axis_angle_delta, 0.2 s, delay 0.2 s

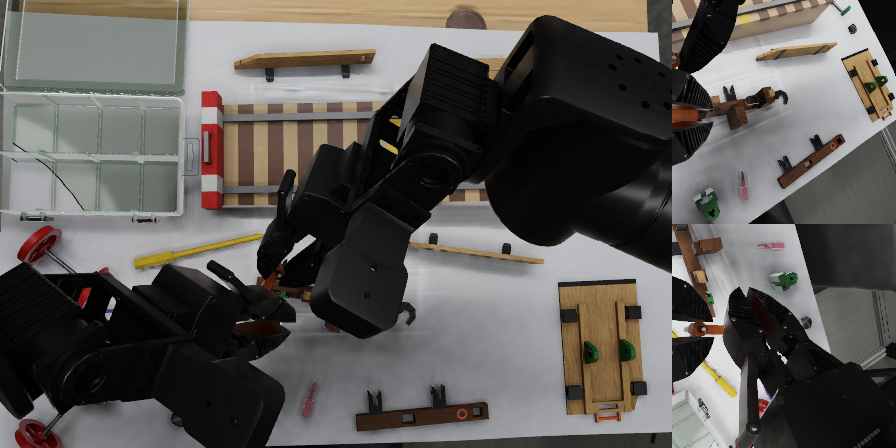R 292 -3 149, -40 42 -81, 45 86 23, 12. L 241 3 138, -5 -57 -82, -90 38 -21, 10. Camera 295 -1 699, 7 -10 -99, -1 -100 9

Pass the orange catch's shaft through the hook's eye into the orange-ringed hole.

right position: -0.1 0.2 0.1; rotation: 0.92 0.38 0.06 0.3; gripper: 2.7
left position: 0.0 -0.1 0.0; rotation: -0.43 -0.34 -0.83 0.2; gripper: 0.0
